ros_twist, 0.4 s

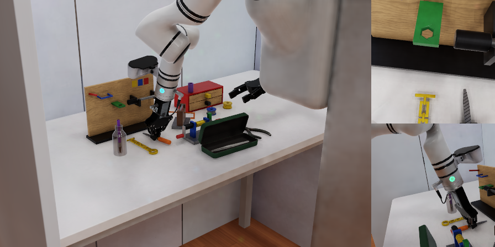R 302 -92 113, 15 93 -33, 97 -21 -14, 66. L 410 138 12, 29 4 -96, 13 -99 0, 7. Camera -631 852 578, 72 -57 -39, -62 -78 0

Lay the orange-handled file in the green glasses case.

right_twist: {linear: {x: 0.000, y: 0.000, z: 0.000}, angular: {x: 0.00, y: 0.00, z: 0.00}}
right_gripper: {position: 0.066}
left_twist: {linear: {x: -0.018, y: 0.008, z: 0.070}, angular: {x: 0.00, y: -0.03, z: -0.15}}
left_gripper: {position: 0.000}
